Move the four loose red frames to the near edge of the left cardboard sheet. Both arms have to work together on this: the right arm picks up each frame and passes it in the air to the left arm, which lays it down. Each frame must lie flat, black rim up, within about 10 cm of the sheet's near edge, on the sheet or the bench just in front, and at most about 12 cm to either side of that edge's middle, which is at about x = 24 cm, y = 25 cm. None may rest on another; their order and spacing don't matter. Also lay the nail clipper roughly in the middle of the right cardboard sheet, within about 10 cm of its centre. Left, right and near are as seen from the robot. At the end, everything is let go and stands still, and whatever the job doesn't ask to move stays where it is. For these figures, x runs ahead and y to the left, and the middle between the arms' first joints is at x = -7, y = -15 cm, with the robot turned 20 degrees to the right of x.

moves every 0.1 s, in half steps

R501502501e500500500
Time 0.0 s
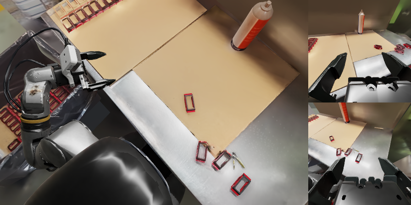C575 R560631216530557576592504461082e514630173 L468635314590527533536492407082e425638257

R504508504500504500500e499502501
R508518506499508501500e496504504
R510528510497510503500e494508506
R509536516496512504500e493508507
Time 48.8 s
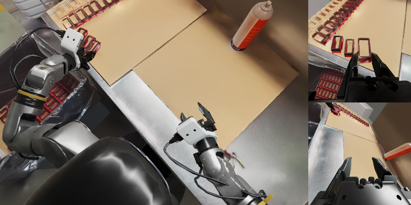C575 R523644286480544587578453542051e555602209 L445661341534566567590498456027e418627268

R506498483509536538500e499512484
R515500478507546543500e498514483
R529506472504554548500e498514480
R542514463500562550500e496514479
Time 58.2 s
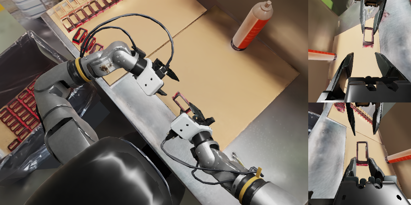C575 R521649289477550583568448551028e553593224 L511645300574562473436551443050e435624295

L498510483513520507500e507494507
L503502494506508503500
L503498500
L504496502
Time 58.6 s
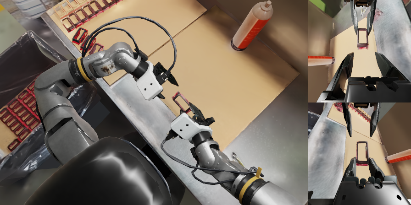C575 R521649289477550583568448551028e553593224 L511646299570565470431551448050e435623296

L504494502
L504496502
L504496502
hold
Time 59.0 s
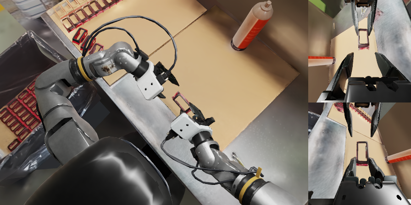C575 R521649289477550583568448551028e553593224 L511645299570565471431552449050e436623296

hold
hold
hold
L507504493
L513506488
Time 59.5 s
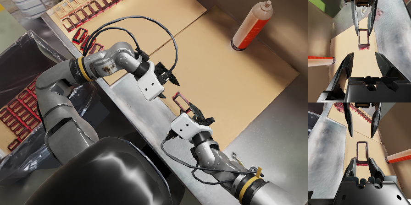C575 R521649289477550583568448551028e553593224 L512646299570565471431552449050e436623297

L517508481
L519510479
L513506485
L512506486
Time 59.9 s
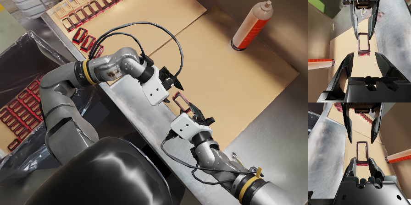C575 R521649289477550583568448551028e553593224 L514647296570565471431552449050e438624297

L512506486
L515506486
L512504489500500497487
L509504489499500499487
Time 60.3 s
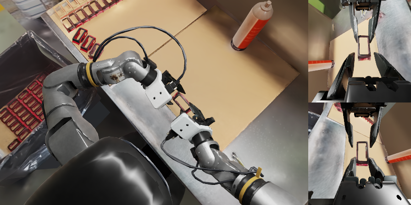C575 R521649289477550583568448551028e553593224 L516648294570565471431552449044e439625297

L506502492499500499470
L504502493500500500476
L503500494500502500487
L502500496499502499488
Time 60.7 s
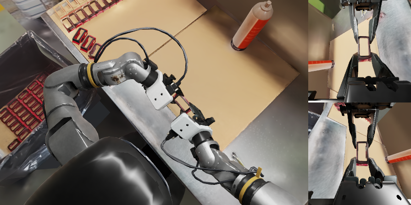C575 R521649289477551583568448551028e553593224 L517648294570565472431552449027e440626297

L502500496499502499488
R500500500500500500524
R501498499500500500524 L500498497
R504490493500500500515 L494490506
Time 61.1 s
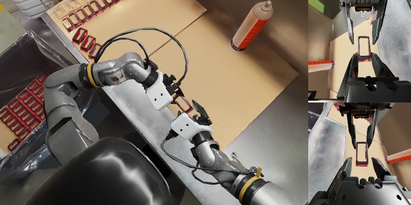C575 R521649289477550583568447550049e553592224 L517648293570565471431552450027e440626297

R510482488 L488480511
R512478480 L487472515
R510480479 L485472517
R505488485 L490482512
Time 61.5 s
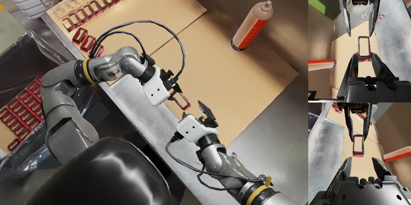C575 R524644287479550584569447549050e553589220 L515644295570565471431553450027e438624298

R497498491 L496490507
R496502496 L498496504
R499502496 L498498504
R499502496 L498498504
R499502496 L498498504
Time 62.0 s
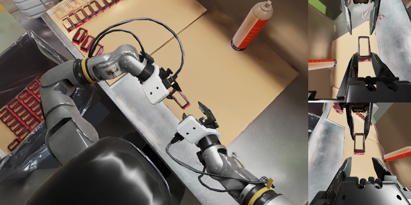C575 R524644286478550584569447550050e553589219 L514643296571564470431552450027e438623298

hold
hold
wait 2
L503498503497494497490e499502499
L508490512489484491490e496508493
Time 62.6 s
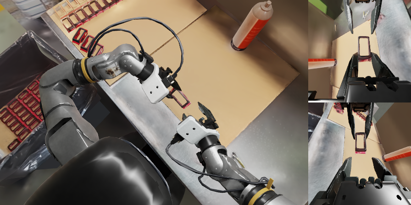C575 R524644286478550583569447550050e553589219 L514643297572564472433552447027e438624297

L515478527478466480490e492518486
L516468549465448469490e488528476
L505466575457428466490e481534466
L485470600451414466490e478536457
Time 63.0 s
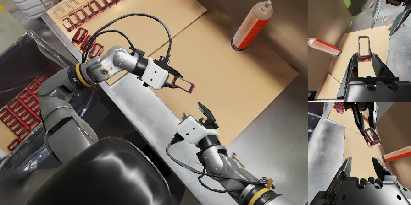C575 R524644286478550583569447550050e553589219 L516640306588546488465545418027e435628292

L453486622448400469490e473536448
L416510629447392476490e469532438
L378534627449388485490e466526433
L346554608451388494490e466520430
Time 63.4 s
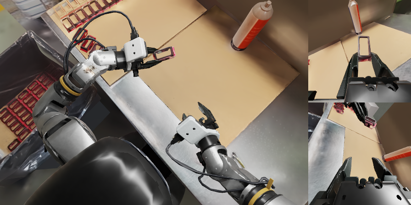C575 R524644286478550583569447550050e553589219 L499644328585539535532515406027e429634281

L323566580453392503490e468514428
L315570546457402510490e472506430
L320568517463414516490e475500436
L342556496470430518490e480496444
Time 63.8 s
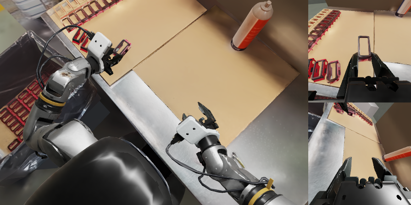C575 R524644286478550583569447550050e553589219 L467657336550557565579499439027e424635269

L377542484476448515490e486496456
L421524484486468511490e491496470
L462512489493486507490e495498483
L487506493
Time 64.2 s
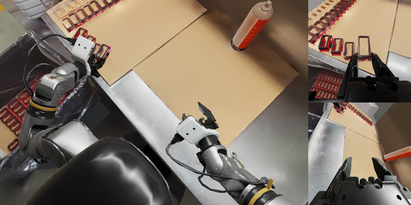C575 R524644286478550583569447550050e553589219 L454661334535565568589498455027e423634264

L496504493
L497504494
L497504494
L497506494
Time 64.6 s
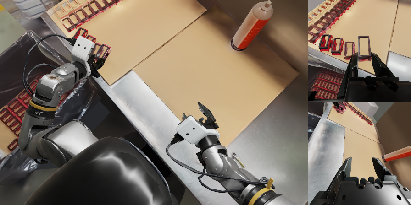C575 R524644286478550583569447550050e553589219 L454661334535565568589499455027e422634264

L497504494
L497504497
hold
hold
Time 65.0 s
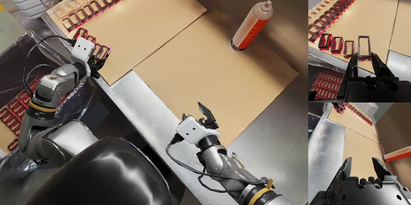C575 R524644286478550583569447550050e553589219 L454661333535565567589499455027e422634263

hold
hold
R516510493494506503500e502502493
R557532473481524509500e504502472
R609558441465548522500e506504445
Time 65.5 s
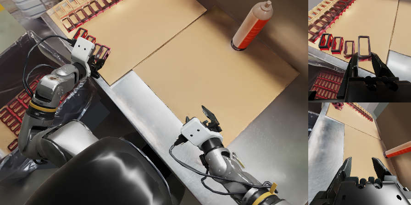C575 R527646284480553582571451550050e554589217 L454661333534565567589499455027e422634263

R647578402452570534500e501504422
R652584364452582545500e494504409
R636576341458586551500e484500408
R607560340469582552500e477498417
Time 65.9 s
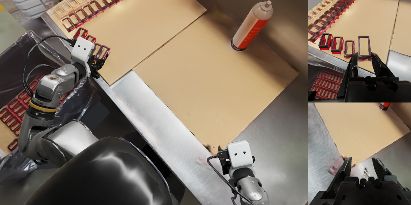C575 R555661258503574567598485512050e552589200 L453661334534565567589499455027e422634263

R576542362480570543500e476498434
R543526406491548528500e483498459
R521512455495524513500e492498483
R507506485497508506500
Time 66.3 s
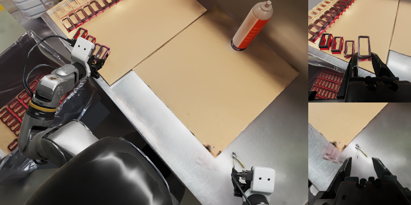C575 R563664244508579561599501487050e549588192 L453661334534565567589499455027e422634263

R504504493
R503504494
R503504494
R503504494
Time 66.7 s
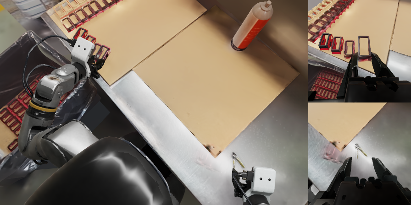C575 R563665244508580560599501486050e549588192 L453661334534565567589499455027e422634263

R502502496
hold
hold
hold
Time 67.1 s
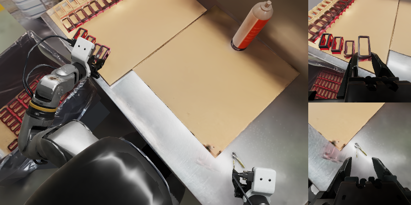C575 R563665243508580560599501485050e549588192 L453661334534565567589499455027e422634263

hold
R500508506500496500513 L501508501
R503516511500494500513 L503516503
R504520516501490499506 L503522506
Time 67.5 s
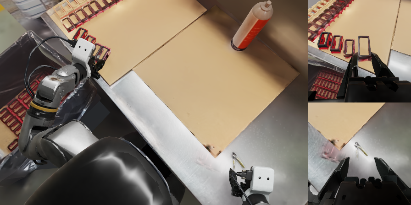C575 R563667244506581559599501488062e550590194 L453663334534566567590499456027e423635263

R505518517503490500500 L506522506
R505518520504490499500 L506522506
R505518520504490499500e508526512 L506522506
R505518517503494497500e505526509 L507520507
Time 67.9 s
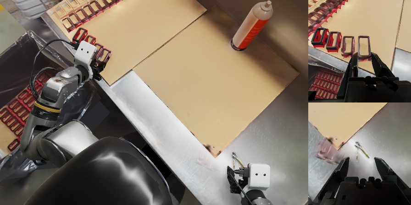C575 R563672245502580560600503492062e552593197 L453668334533566567590499456027e423636263

R507516519503496497500 L507520507
R505508517 L506512506
R504506510 L504508504
R501506507 L506506503
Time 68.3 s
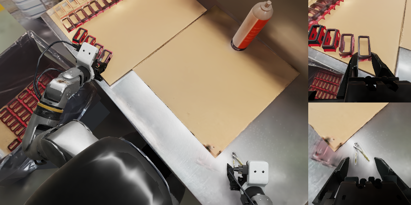C575 R564674247502580560600502494062e553596198 L453670335533566567590500456027e424636263

R500506506501498499460 L506504503501500499514
R499506501500500500460 L506500503501500499510
R494504500499498501467 L504498502500500497506
R494504500499498501480 L504496502
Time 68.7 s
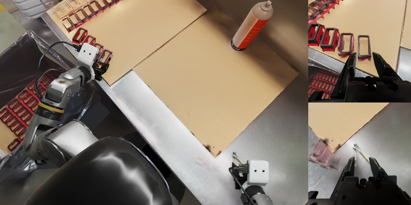C575 R564674248503579561600500494035e553596198 L454671335533566567590499456037e424636263

R494504500499498501480 L504496502
R494504500499498501480 L504496502
R494492500 L501486499
R496480498 L497476494
R499470499 L499468490
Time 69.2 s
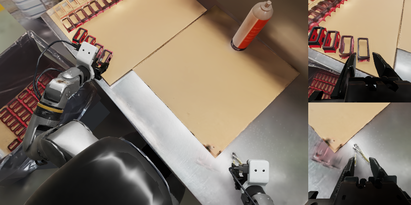C575 R564672248503580560600501494036e553595198 L454668335534565568590498456037e424636263

R503464500 L496468487
R500466500 L495466489501502501513
R500466500 L495466489501502501513
R500478500 L497478494500502500507
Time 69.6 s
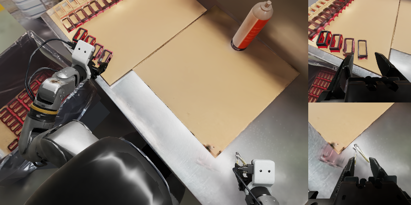C575 R564666248503580560600501494036e551591195 L453663333535565568590499456049e423635262

R500488500 L499490496
R500494503
R503494503
R506494503
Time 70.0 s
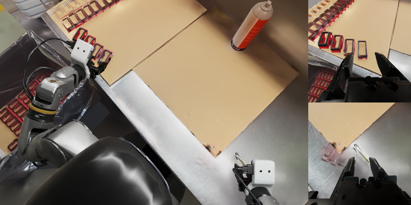C575 R564666247502580559600502494036e551591195 L453662333535565568590498456049e422635262

R506494503
R504494504
R503496503
hold
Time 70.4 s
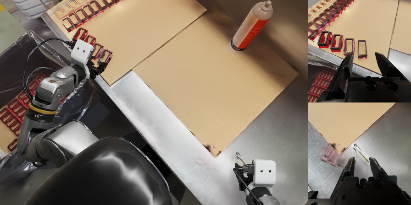C575 R564666248502580560600501494036e551590195 L453662332535565568590498455049e422634262

hold
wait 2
R501500504e501500501
R511502514499500496490e505504511
R522504535499500490490e511510526
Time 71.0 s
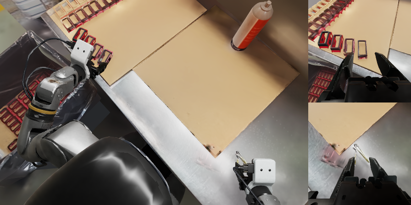C575 R564666249503580560600500496036e552591196 L453662332535565568590499455049e422634262

R532504557499500484490e514516541
R540500577499502482490e517520553
R543496594501504480490e515524563
R540490611505508479490e511528572
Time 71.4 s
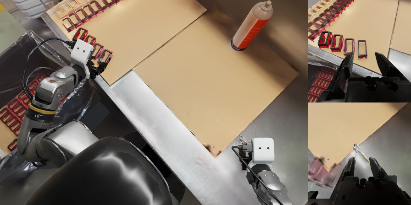C575 R570667264510580559599489497036e554595206 L453662332535565567590499455049e422634262

R529484624508512482490e505532578
R516482631510514488490e498536582
R502478630512518492490e489538582
R484478625513520499490e481536582
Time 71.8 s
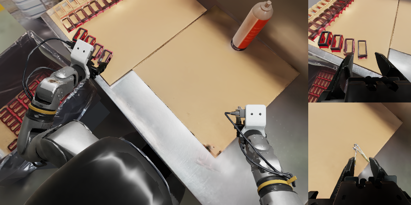C575 R569666286519576562598483491036e553602221 L453662332535565567590499455049e422634262

R470480614510522504490e474534577
R456486599507524513490e467532573
R447492581504524516490e463530566
R445498564501522518490e462526556
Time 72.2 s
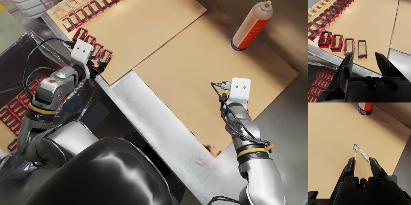C575 R560666302521575562598488481036e548608233 L453662332535565567590499455049e422634262

R439502549498518521490e462522547
R445504535497514520490e467516537
R456504523497510517490e474512528
R470500515497506511490e483506517
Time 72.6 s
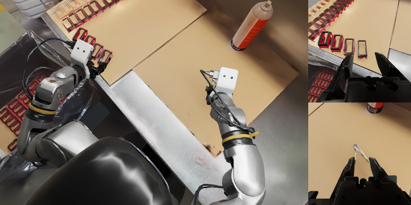C575 R550668309518579559596498474035e542611240 L453662332535565567590499455049e422634262

R486498508498504507490e490502510
R493496507
R494494506
R491494505
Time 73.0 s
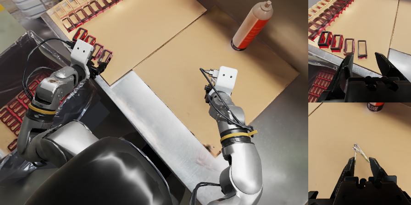C575 R549668309517580557596500471035e541612241 L453662332535565567590499455049e422634262

R491494505
R494494506
R496494504
R496496504
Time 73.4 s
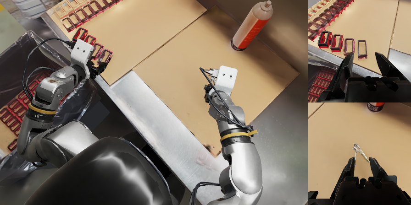C575 R549668310517580558596501471035e541612241 L453662332535565567590499455049e422634262

R497496503
hold
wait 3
R501510501
R501520504
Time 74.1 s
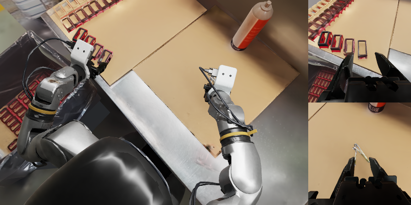C575 R548668311516580558596501472035e541612242 L453662332535565567590499455049e422634262

R504530504
R508536500
R510528499
R509522497
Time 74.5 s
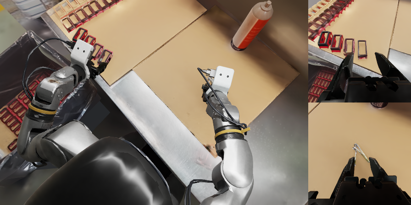C575 R548672312516580558596502471035e538614244 L453662332535565567590499455049e422634262

R507514496499500496516
R504510496497500497516
R504508496499500499511
R503508494
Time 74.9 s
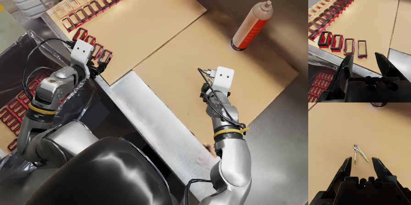C575 R548673312516580558596502471049e537615244 L453662332535565567590499455049e422634262

R503506494
R506508494
R504506496
R502494490
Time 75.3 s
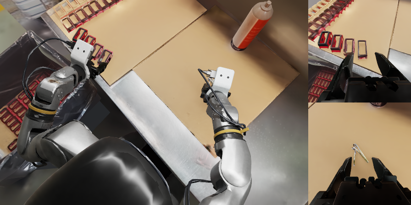C575 R549673311517579558596501471049e538614243 L453662332535565567590499455049e422634262

R496484484
R489476483
R482472487
R483470488e518502478
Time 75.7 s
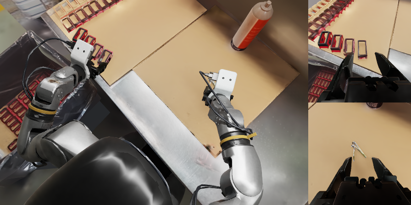C575 R549670308518580557596499471049e542613240 L453662332535565567590499455049e422634262

R483470488e515506478
R488464490
R492460491
R489474494
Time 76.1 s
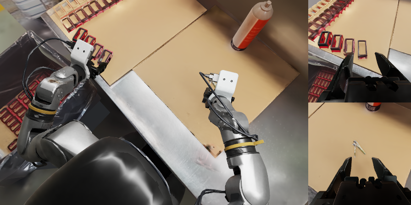C575 R548665305518580557596499471049e545613236 L453662332535565567590499455049e422634262

R489486500
R494492503
R497494503
R497494503
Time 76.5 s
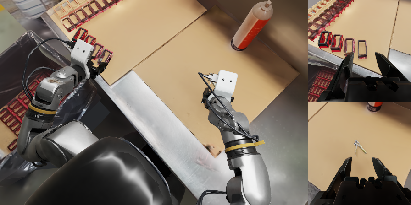C575 R547664305517580557596499472049e545613236 L453662332535565567590499455049e422634262

R497494503
R497496503
hold
hold
